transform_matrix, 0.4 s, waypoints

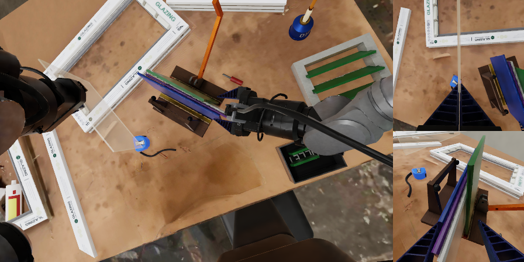R 387 -67 115, 57 71 -42, 81 -56 16, 66. L 489 216 311, 35 20 -92, 29 -95 -9, 4. Camera 258 -78 692, 16 17 -97, -39 -89 -22
right matrix: 0.123 0.813 0.568 0.387 0.435 -0.559 0.706 -0.067 0.892 0.160 -0.423 0.115; gripper: 0.066
left matrix: 0.892 0.289 0.349 0.489 0.232 -0.953 0.196 0.216 0.389 -0.094 -0.916 0.311; gripper: 0.004

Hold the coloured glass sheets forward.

right matrix: 0.123 0.814 0.568 0.387 0.434 -0.558 0.707 -0.067 0.892 0.160 -0.422 0.115; gripper: 0.064
left matrix: 0.765 0.582 0.278 0.467 0.591 -0.805 0.059 0.089 0.258 0.119 -0.959 0.338; gripper: 0.000
